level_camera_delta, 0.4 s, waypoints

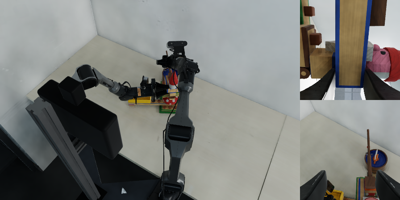R 88 791 843, -23 57 79, 97 16 17, 57. L 79 984 825, 99 0 11, 0 -100 0, 31. Camera 1176, -1 79 61, 100 1 0

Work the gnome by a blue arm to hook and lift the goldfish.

R500500500500500500501 L496500504501511500494
